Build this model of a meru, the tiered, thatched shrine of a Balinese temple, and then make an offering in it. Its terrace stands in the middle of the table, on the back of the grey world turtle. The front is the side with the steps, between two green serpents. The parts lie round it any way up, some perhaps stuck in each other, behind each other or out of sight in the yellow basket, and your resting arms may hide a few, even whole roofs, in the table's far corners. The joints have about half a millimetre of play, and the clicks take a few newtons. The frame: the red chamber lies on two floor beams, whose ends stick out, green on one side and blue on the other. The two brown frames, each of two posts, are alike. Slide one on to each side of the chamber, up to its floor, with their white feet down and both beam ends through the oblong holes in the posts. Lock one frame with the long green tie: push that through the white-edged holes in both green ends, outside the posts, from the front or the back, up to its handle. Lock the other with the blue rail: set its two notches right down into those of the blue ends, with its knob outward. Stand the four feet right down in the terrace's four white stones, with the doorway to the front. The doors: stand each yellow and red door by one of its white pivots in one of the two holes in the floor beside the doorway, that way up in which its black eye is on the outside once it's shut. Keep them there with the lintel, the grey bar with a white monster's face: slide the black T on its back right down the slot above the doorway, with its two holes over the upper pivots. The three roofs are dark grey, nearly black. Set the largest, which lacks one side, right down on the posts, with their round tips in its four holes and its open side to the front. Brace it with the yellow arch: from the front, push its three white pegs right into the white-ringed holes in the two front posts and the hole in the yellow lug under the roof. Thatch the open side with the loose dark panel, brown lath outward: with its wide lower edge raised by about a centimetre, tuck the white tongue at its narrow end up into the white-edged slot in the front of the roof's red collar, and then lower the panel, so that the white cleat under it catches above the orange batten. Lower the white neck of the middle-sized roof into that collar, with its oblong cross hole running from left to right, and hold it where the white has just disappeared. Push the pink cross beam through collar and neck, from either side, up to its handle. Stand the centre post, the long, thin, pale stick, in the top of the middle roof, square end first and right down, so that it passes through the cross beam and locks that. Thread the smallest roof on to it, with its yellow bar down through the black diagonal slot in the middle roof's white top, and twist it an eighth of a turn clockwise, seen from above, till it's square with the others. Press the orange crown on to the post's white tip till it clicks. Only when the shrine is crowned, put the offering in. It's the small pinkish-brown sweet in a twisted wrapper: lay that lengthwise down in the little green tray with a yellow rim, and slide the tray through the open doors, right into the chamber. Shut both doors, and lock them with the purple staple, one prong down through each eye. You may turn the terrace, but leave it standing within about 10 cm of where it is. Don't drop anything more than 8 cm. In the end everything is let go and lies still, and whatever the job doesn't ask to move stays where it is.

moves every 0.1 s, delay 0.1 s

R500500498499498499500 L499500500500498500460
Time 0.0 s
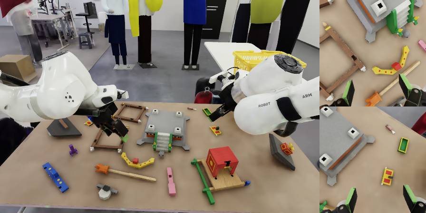C535 R557610399482585550580482558088e602503273 L460620372535593510579476444088e388505274

R500501495499497499500 L499501501499496500460
R499500490498493498500 L497502501498490501460
R498500484497490496500 L496503502497486501460
R498500479495487495500 L495504502497485502469
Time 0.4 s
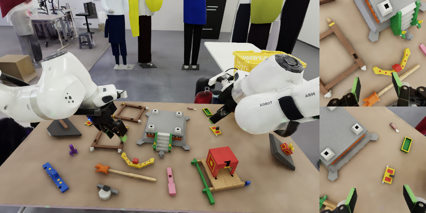C535 R556611395481587546573481566088e604503271 L459620373534594511586474456056e389505274

R498500477494486494500 L495504503497484502478
R499501477494486494500 L495503503497484502488
R498501479495486494500 L496503503498484501500
R498501479495486495500 L495504502497484501500
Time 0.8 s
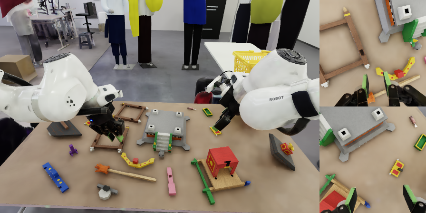C535 R555611386481592535556481581088e609504266 L457622374529595514594474479034e392505273

R499501479495487495500 L495504502497483502500
R499501478495486494500 L495504503497483502500
R499501477495485493500 L495503503497483502500
R498501478494486494500 L495503503496483502500
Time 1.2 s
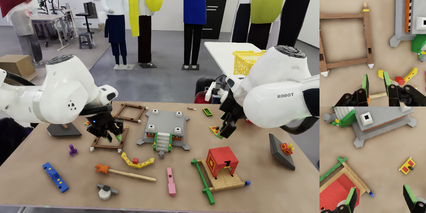C535 R555612377484596524535483592088e612504263 L455623374524596516597475505034e395505272

R499500480494486495500 L495503504496483502500
R499500480495486495500 L495503503496483502500
R499501480495487494500 L495504503497483501500
R498500479495487494500 L495503502497484501500
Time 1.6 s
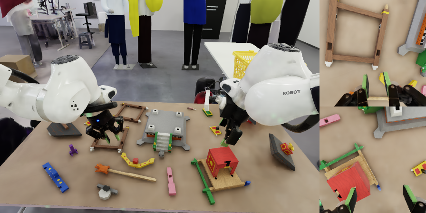C535 R554613368488598513515488598088e615505262 L452625376518597516593478531034e398504273

R498500480495486494500 L496503503497485502500
R498500480495486494500 L495503503496485502500
R499500479495487494500 L495503503496484502500
R499500481496488495500 L495503503497483502500
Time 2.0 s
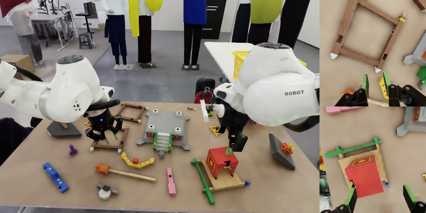C535 R553614359495600504494496600088e616505262 L450626377513598514583481553034e400504274

R499500482496488495500 L496503502497483502500
R500500488497492496500 L496503502496483501500
R499499493498496498500 L494503503496483501500
L495503503496483502500
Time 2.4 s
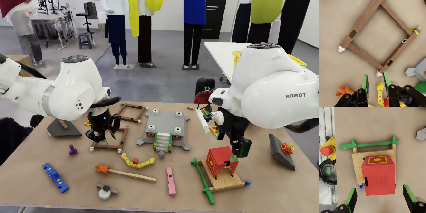C535 R553614354500600499482501598088e617505262 L448627378509599512567485573034e402504276

L496503502496483502500
L495503503497483502500
L494503504497483502500
L495504502496484502500
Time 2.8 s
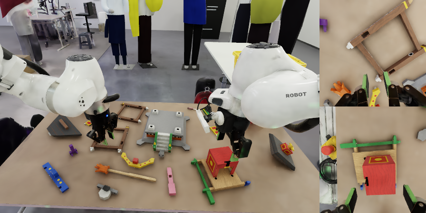C535 R553614354500600499481501598088e617505262 L446629378505600509549490587034e404504278

L496503503496484501500
L496503503497484501500
L496503502497484502500
L496502502496485502500
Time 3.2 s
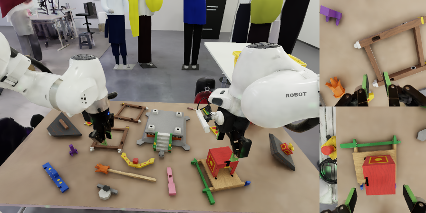C535 R553614354500600499481501598088e617505262 L444630379501600504523496597034e405504282

L496502503497486501500
L497502502498490501500
L498502500499494501500
L500500500499497501500
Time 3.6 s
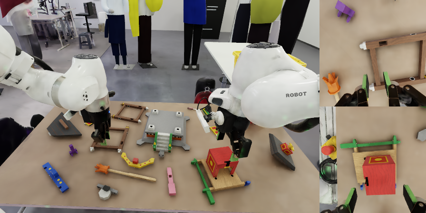C535 R553614354500600499481501598088e617505262 L443631380500600500508500600034e405504284

hold
hold
hold
hold
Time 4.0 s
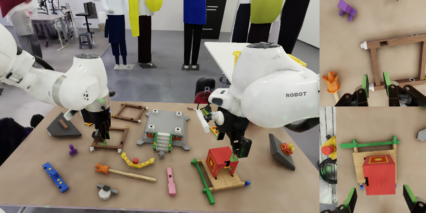C535 R553614354500600499481501598088e617505262 L443631380500600500507500600034e405504285

hold
R500505500 L500504501
R500509501 L500509501
R500515501 L500514502
R499515502501499500500 L500515502
R499513501 L500513501
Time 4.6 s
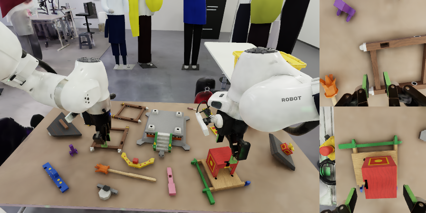C535 R553618354500600499481501598088e616505263 L443636380499600499507501600034e406505288

R500510501 L500509501
R501509501 L500507501
R501508501 L500507501
R500508501 L500508500
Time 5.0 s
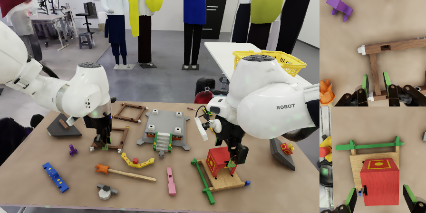C535 R553622354500600499481501598088e614504265 L443639380499600499507501600034e406505291

R500507502 L500507500
R500506502 L499505500
R501505501 L500504500
R501504501 L500503500
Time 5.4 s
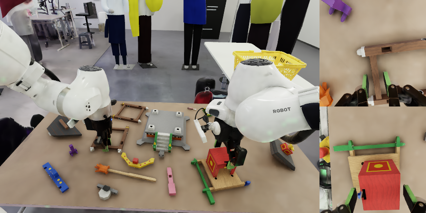C535 R553624354500600499481501598088e613504266 L443641380499600499507501600034e406505293

R501502501
R500501501501500500460 L500501501500500499466
R500501501501500500460 L500500501500500499466
R501501501501500500460 L500500500500500499469
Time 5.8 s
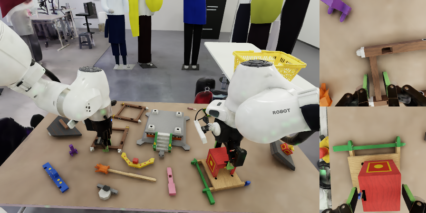C535 R553624354500600499481501598074e613504266 L443642381500600500507500600022e406505294

R501501500501500499460 L500500499500500500479
R501501500500500499460 L500501499500500500488
R501501500500500500460 L500500499500500500488
R501501500500500500460 L500500499500500500488
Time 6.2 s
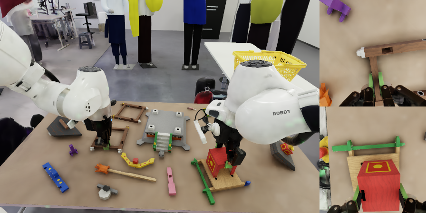C535 R553624354500600500481500598069e613504266 L443642381500600500507500600012e406505293

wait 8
R501498500 L500498500
R501496500 L500495500
R500488500 L500487500
R499481500 L500480502
R498476501500503500490 L502471502501503498490
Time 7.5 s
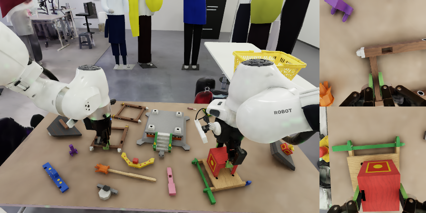C535 R553621354500600500480500598069e614504265 L443638380500600500507500600012e405505289

R497478501500505501490 L503466503502504497490
R494483503500508501490 L505463503503505496490
R493486504500511501490 L506462504504507495490
R493489504499511501490 L506467504504507495490
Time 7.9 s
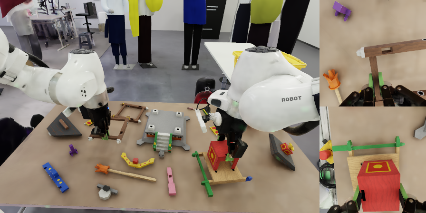C535 R552615356499600501492499600069e615505263 L445623381506600504515495599012e404504279

R493491504499511501490 L505467504504507495490
R492491505499512501490 L507466504504508494490
R492491505500511501490 L507465504504507494490
R492490505500512502490 L506466504505508494490
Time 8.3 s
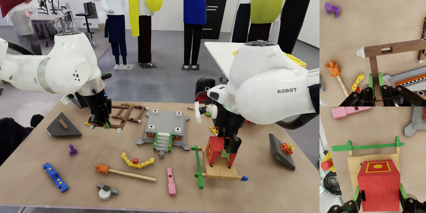C535 R550613357498600500507500600069e614505263 L447612383513599509523488597012e402505271

R492489505500514502490 L508465505505509494490
R492490505499512502490 L507470504504508494490
R491490505499513502490 L506470505504508494490
R490489506499516502490 L508468506506509493490
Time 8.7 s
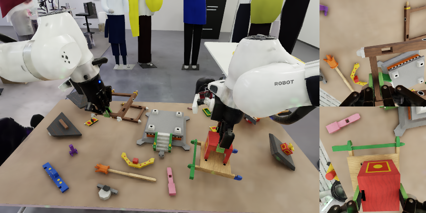C535 R547610359495600500528501596069e612504263 L450598385524596514534478591012e399506265

R491490505500512501490 L507473504505507494490
R491490505499512501490 L506473503505508494490
R491489506498517502490 L509470505506511493490
R489485508498519503490 L510464507507512491490
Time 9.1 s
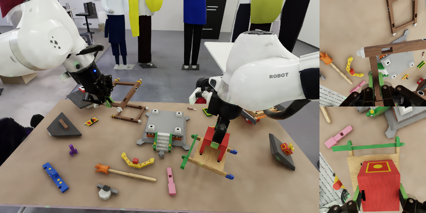C535 R545607362493600501549503587069e610504264 L453586386535592518543467584012e395506262

R488486507498519502490 L510468505506512491490
R488487507498519502490 L510473506507511491490
R488487508498519502490 L509475506507511492490
R488487507498518503490 L509477506507511492490
